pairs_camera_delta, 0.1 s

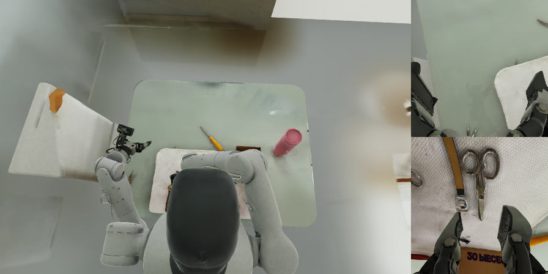R -56 209 1274, 0 36 93, -29 -89 34, 49. L -332 2 1191, 28 -53 80, 94 30 -13, 121. Camera 1336, 0 -35 -94

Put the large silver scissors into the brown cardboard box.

R: position x=+1 y=+0 z=+2 rotation rx=+0.0 ry=+0.0 rz=+0.0 grip=-1
